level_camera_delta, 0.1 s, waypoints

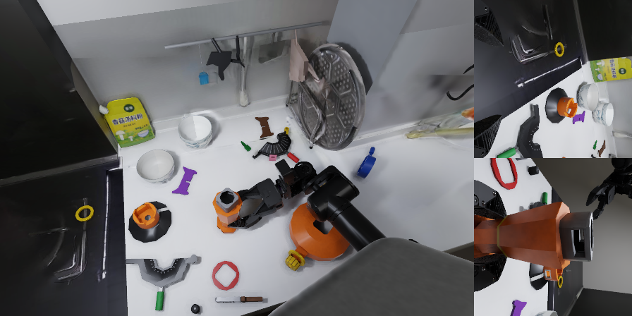R -27 721 285, -89 25 -38, -39 1 92, 46. L -382 642 28, 10 58 81, 99 1 -13, 92. Camera 766, 0 83 56, 100 0 0

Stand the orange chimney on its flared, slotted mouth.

R499503501500500499454
